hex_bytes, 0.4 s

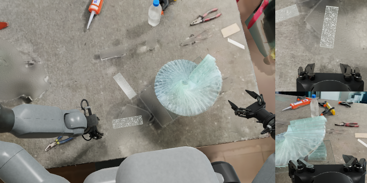R 423 1105 246, -41 60 69, 86 0 51, 89. L -174 1261 131, 24 97 8, 30 0 -95, 68. Camera 1313, 0 97 23, 100 0 0

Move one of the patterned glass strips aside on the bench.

800800800800800800000AC48148B37B57F38E93DA
